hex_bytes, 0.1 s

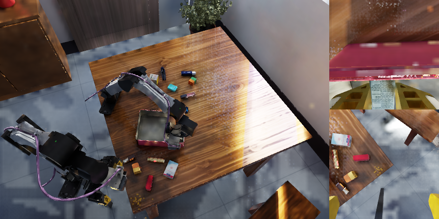R -178 774 202, 44 89 -11, -25 1 -97, 93. L 46 1052 509, 0 100 -1, -100 0 10, 21. Camera 1084, -1 84 54, 100 1 0

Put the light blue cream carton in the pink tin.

8008008008008008000008027FA7FD802808805CF6
